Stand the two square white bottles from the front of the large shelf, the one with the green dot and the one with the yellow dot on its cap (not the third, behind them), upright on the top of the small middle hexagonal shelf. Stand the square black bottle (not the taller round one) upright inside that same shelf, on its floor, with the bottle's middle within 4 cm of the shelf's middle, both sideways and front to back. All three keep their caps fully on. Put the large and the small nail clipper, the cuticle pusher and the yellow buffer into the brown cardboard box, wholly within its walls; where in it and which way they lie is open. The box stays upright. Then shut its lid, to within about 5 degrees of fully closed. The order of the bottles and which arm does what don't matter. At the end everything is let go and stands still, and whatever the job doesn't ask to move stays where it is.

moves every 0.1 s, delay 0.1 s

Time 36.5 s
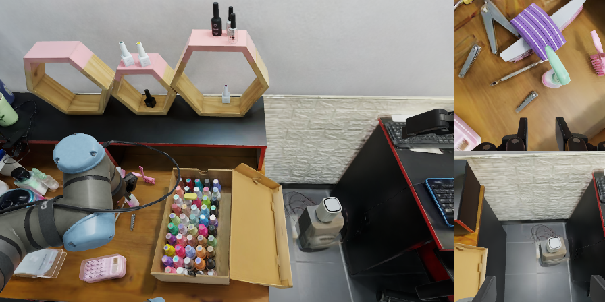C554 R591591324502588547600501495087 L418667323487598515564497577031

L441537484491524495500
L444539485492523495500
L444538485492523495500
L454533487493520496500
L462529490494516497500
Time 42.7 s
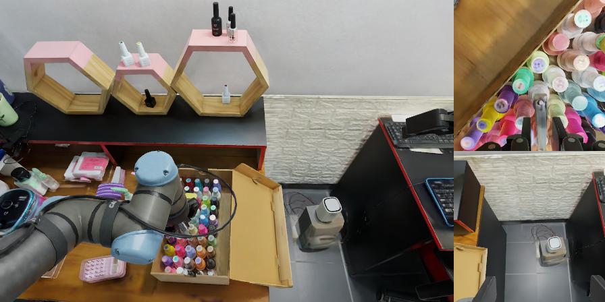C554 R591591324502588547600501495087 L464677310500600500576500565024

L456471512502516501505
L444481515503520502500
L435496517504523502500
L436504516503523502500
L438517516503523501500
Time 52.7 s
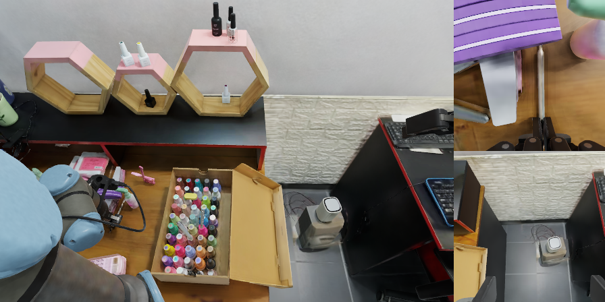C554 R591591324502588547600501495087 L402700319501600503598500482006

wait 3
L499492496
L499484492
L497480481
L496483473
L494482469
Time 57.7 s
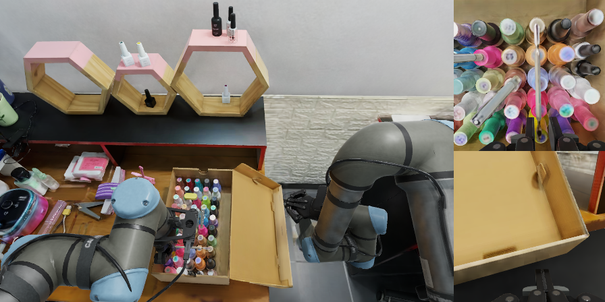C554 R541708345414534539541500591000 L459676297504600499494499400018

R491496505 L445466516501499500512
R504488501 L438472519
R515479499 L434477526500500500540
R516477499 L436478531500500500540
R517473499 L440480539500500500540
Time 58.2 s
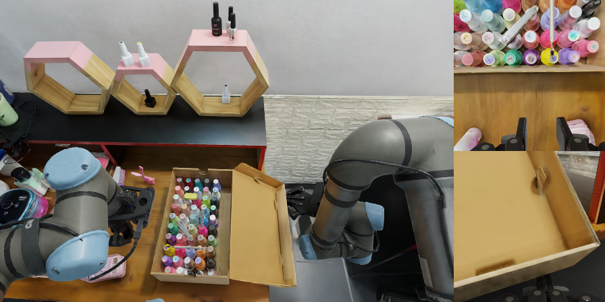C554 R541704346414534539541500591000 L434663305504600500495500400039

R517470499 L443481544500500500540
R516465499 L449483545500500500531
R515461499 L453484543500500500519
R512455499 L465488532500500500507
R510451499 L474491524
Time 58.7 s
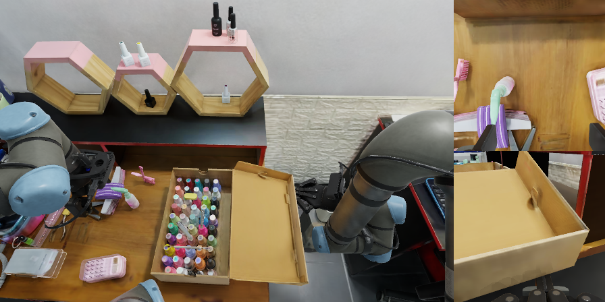C554 R548689346414534539541500591000 L410655324504600499495500400088

R503444500 L487496511
R498440500 L494498505
R487437500
R480437500
R469441500
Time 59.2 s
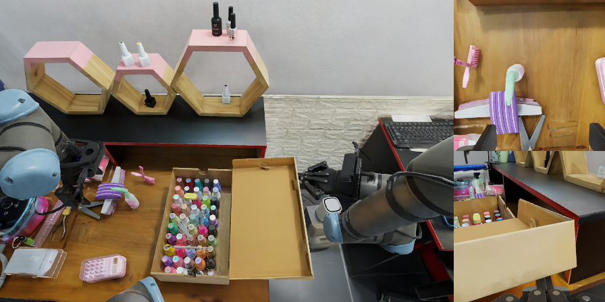C554 R547663346414534539541500591000 L406654328504600499495499400088

R463444500
R453453500498501498500
R449458501498502496500
R442469501497503493500
R439475501497503492500
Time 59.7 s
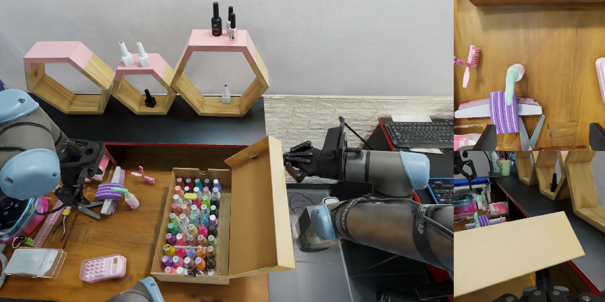C554 R527640347416538539543500590000 L406653328504600499495500400088

R434486501496503492500
R433493502495503492500
R433505502495503491500
R434511502495504491500
R436511501496503492500
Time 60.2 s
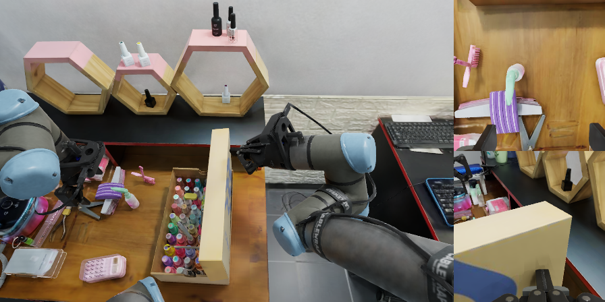C554 R498636348424551540547500588000 L406653328504600499495500400088

R438507501496503493500
R445520501496503492500
R450537501495504491500
R463549501495503492500
R472545501496502494500
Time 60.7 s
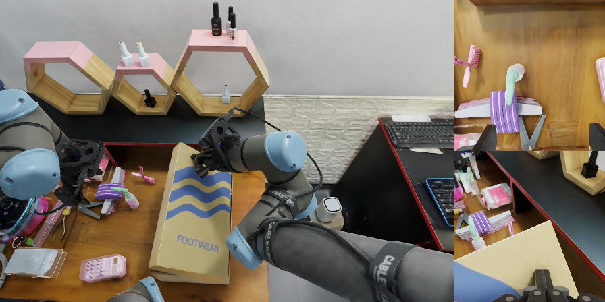C554 R472646348434563540552500586000 L406653328504600499495500400088

R484538501498501497500
R488532500
R494526500
R496525499
R498521500
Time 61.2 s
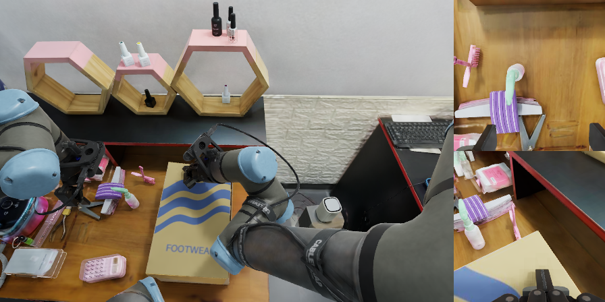C554 R465661349437567540553500585000 L406653328504600499495500400088

R499519500
R500512500
R500506499
hold
hold
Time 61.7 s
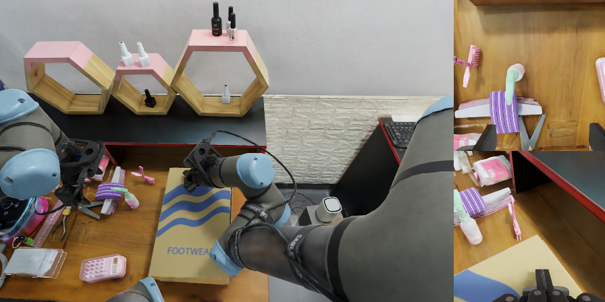C554 R465667349437567539553500585000 L406653328504600499495500400088

hold
R505490499500500500540
R509479499500500500540
R522468494500500500540
R531466490500500500540
R531471489500500500540
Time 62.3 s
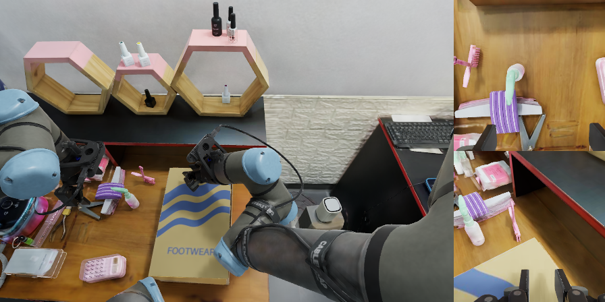C554 R469659347437567539553500585034 L406653328504600499495500400088

R524478492500500500540
R512490496500500500534
R506495498500500500521
R501500500500500500508
hold
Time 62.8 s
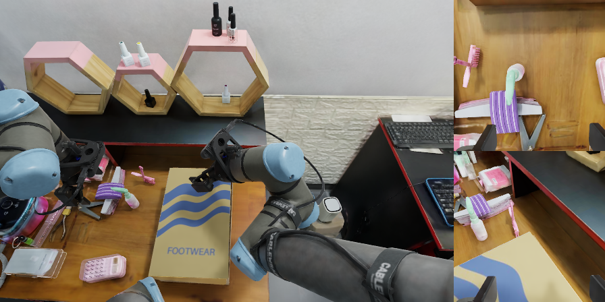C554 R477652345437567540553500585087 L406653328504600499495500400088

hold
hold
hold
hold
hold
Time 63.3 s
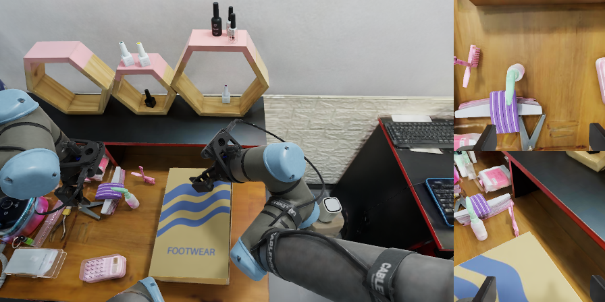C554 R477652345437567540553500585087 L406653328504600499495500400088

hold
hold
hold
hold
hold
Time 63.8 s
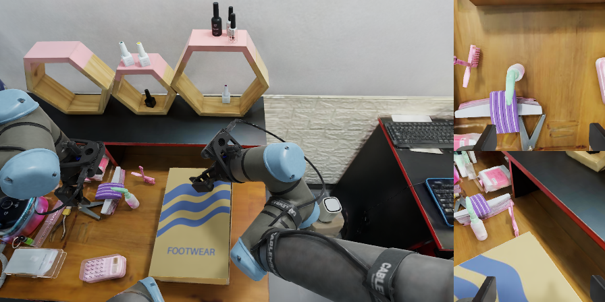C554 R477652345437567540553500585087 L406653328504600499495500400088

hold
hold
hold
hold
hold
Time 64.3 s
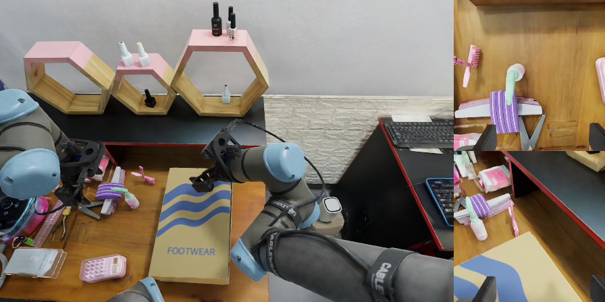C554 R477652345437567540553500585087 L406653328504600499495500400088

done
